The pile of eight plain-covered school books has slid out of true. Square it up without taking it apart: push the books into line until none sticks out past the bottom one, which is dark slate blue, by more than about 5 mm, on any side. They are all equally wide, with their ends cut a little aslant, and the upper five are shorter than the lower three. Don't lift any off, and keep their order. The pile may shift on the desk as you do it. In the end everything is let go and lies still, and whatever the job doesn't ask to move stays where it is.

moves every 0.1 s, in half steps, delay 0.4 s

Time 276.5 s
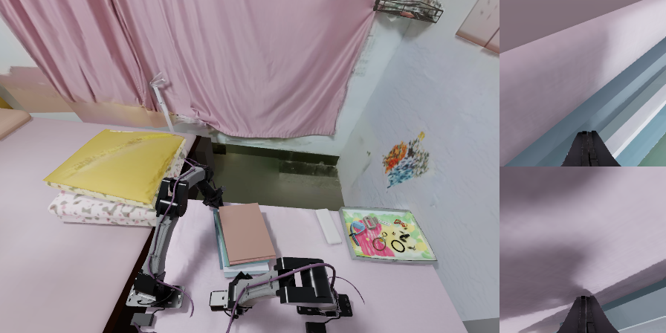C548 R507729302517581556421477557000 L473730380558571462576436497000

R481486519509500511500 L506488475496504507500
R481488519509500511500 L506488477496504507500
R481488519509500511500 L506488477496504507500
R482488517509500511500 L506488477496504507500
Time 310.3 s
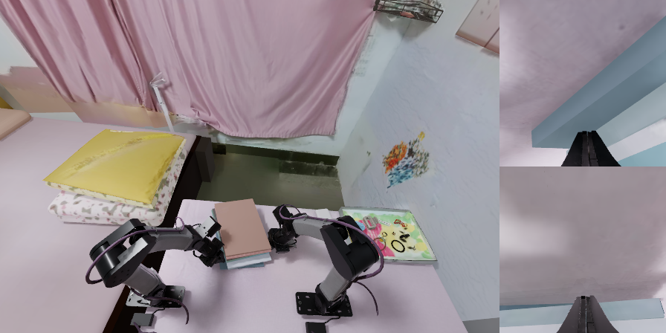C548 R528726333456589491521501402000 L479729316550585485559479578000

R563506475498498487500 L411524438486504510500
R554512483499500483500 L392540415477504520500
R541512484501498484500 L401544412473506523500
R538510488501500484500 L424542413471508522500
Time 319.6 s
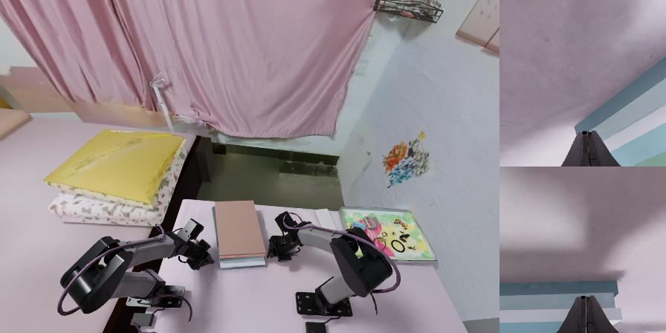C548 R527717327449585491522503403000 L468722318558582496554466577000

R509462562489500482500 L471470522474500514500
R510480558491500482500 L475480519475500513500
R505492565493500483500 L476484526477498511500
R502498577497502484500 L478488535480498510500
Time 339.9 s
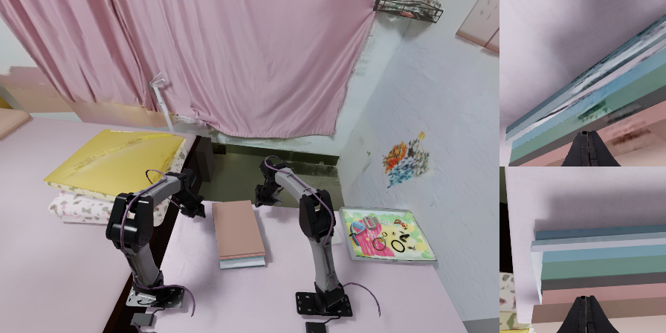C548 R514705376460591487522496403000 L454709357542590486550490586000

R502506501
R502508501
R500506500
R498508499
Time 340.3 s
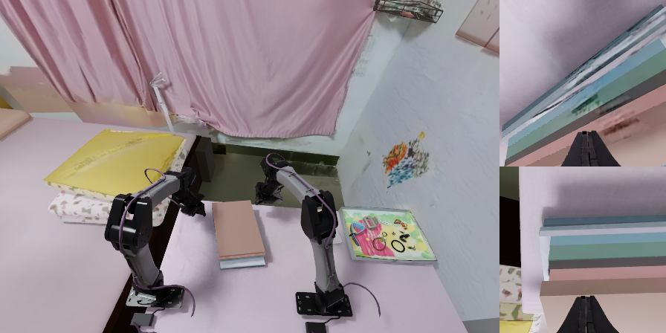C548 R514701377459591490522499402000 L455707358543589487549488586000

R498506499
R498506499
R498506499
R498506499
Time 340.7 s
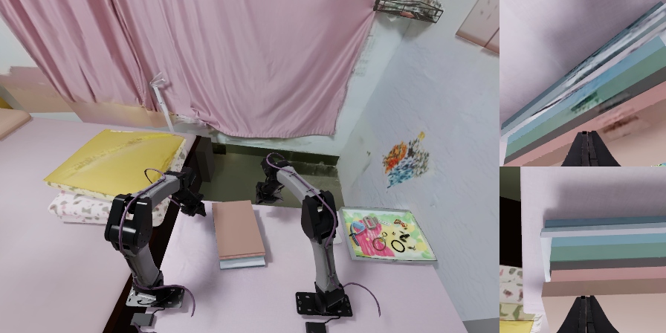C548 R514701377458590490522499402000 L455707358544589487549488586000

R500508500
R511494474500500500540 L506490475500502500540
R521482450500500500540 L514478448500506500540
R531470428501500498540 L517470424500506500540
R531450426508500503540 L519472412497508501540
R530446430511500504540 L515480406494506500540
R531458428509500503524 L511488405491504501524
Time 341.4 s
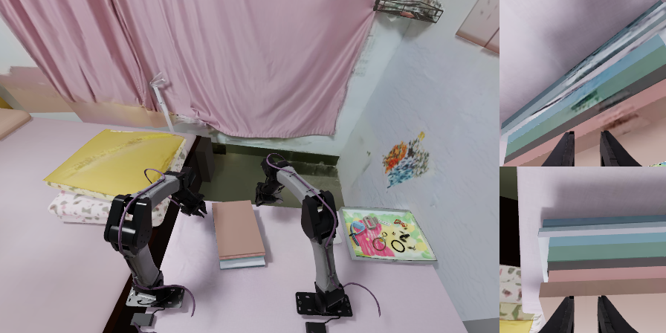C548 R516703374459590487522495402039 L455706356544589488550487586040

R531472426508500503508 L507494403491504501507
R534484425508500503500 L505494405493506502500
R533488429508500503500 L503498410493506502500
R522488453508500503500 L499502434493502502500
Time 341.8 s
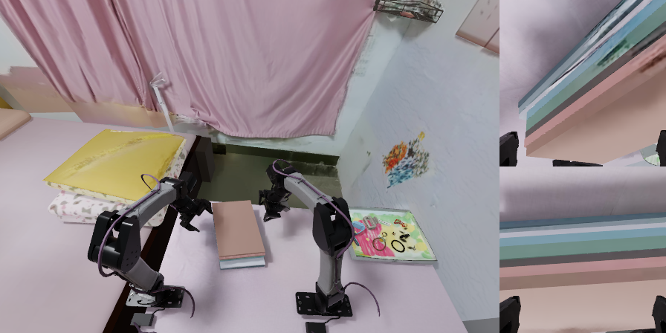C548 R521697361459590487522496402087 L458700342544589489553484583088

R516492465508500503500 L496508444490502503500
R515498469508500503500 L496512450490502503500
R517502463 L496514450490502503500
R515498467506500502500 L495512454493502502500
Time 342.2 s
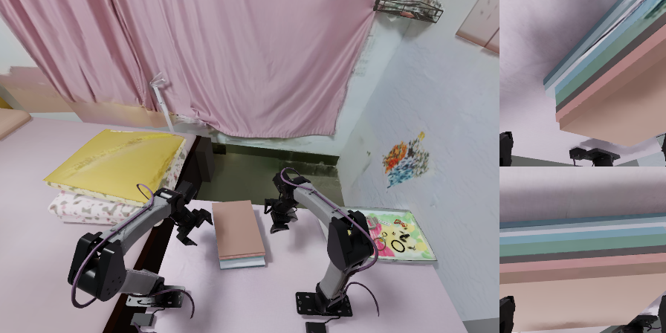C548 R527695348459590487522496402089 L460697329544589487557483581089

R510496476508500503500 L496510463493502502500
R508500482506500502500 L496510469493502502500
R508502482 L497512472493502502500
R508500484 L497512472493502502500
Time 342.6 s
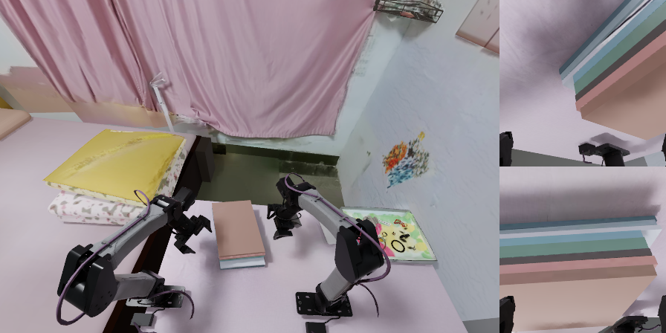C548 R529695343459590488522496402089 L459697323544589486557484580089

R508500482 L497512472493502502500
R508498484506500502500 L496510473493502502500
R506498489 L496512480492500504500
R504498493 L496512486492500504500
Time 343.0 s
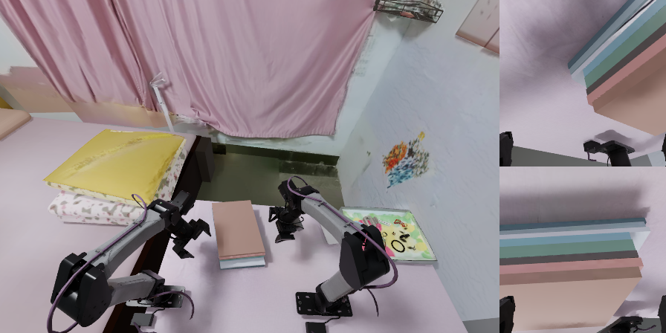C548 R530695340459590488522496402089 L459697319544588486558484580089

R503500497 L498512489494500504500
R503500497 L497512490494500504500
L497512490494500504500
L496512492495500503500
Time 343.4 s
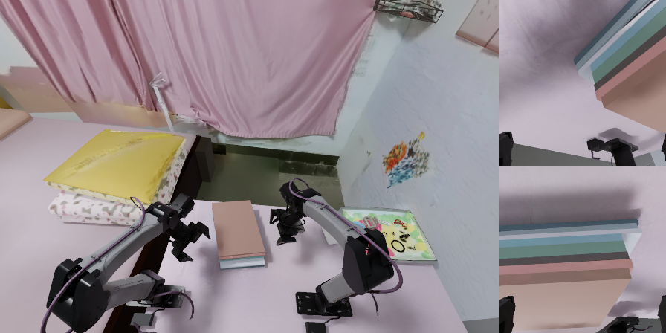C548 R531695338459590488522497402089 L459697317545588485558484580089

L496510494
L497508497
L498504499
hold
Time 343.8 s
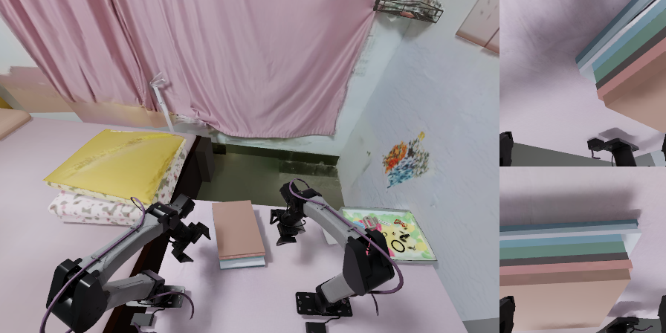C548 R531695337459590489522498402089 L459697316544588484558485580089

hold
hold
hold
hold
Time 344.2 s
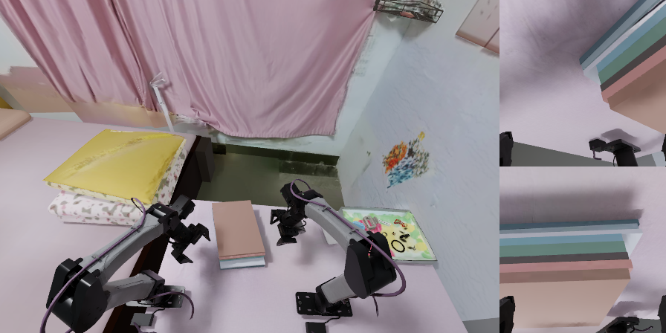C548 R531695338458590490522499402089 L459698316544588484558486580089

hold
hold
hold
hold
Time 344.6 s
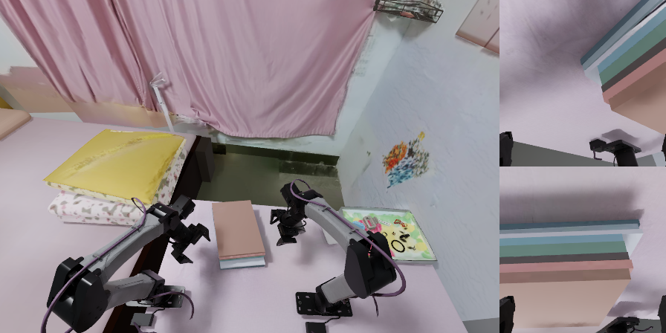C548 R531695338458590490522499402089 L458698316544588483558486580089

hold
hold
hold
hold
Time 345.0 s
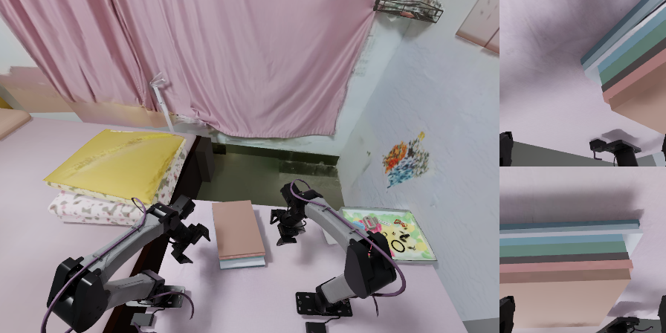C548 R531695338458590490522499402089 L458698316544588483558486580089

hold
hold
hold
hold
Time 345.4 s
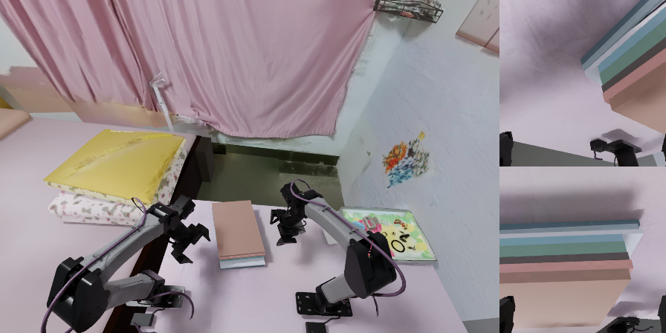C548 R531695338458590490522499402089 L458698316544588483559486580089

done
